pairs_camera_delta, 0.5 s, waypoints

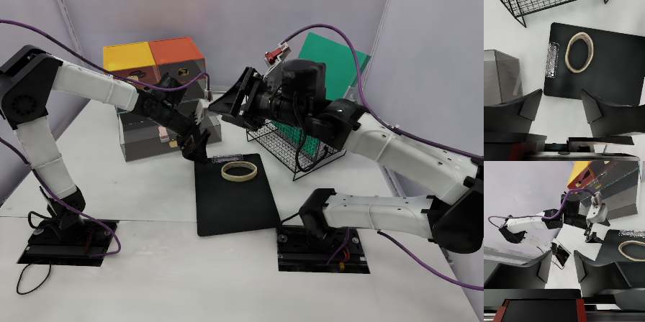R -43 -111 652, -79 -30 53, 48 25 84, 50. L -117 -31 898, 70 42 57, 27 58 -77, 85. Camera 637, 0 -76 -65

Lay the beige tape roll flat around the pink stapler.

R: position x=+0 y=+0 z=+0 grip=-1 | L: position x=+63 y=+9 z=-5 rotation rx=+3.4 ry=+7.2 rz=+6.9 grip=+5
